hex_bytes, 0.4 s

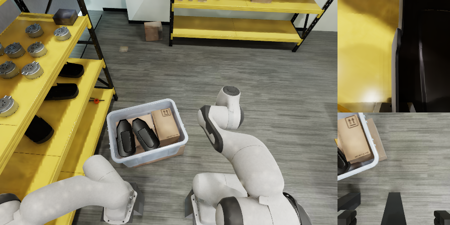R 269 845 475, 1 100 -1, 100 -1 -5, 78. L -756 1120 -226, -28 96 8, -43 -20 88, 5. Camera 1559, 2 84 55, 100 -2 0

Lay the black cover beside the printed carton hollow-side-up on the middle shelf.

8008008008008008000007FE8067EF7FA8017E39BC
